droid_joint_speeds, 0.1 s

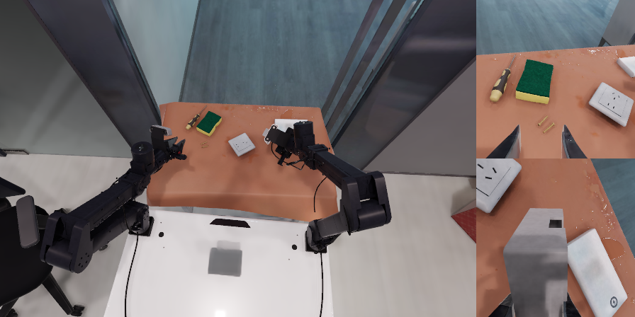R joints 18 82 41 -2 -7 -52, 360 -174 127, 62 32 -71, 77 -40 49, 34. L joints -11 49 11 20 11 -9, 292 207 169, 85 -38 -36, -31 -92 23, 27. Camera -177 -40 979, 46 3 -89, 9 -100 1

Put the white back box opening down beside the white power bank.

[-0.03, 0.00, -0.28, 0.50, 0.30, -0.59, 1.00, 0.00, 0.00, 0.00, 0.00, 0.00, 0.00, 0.66]
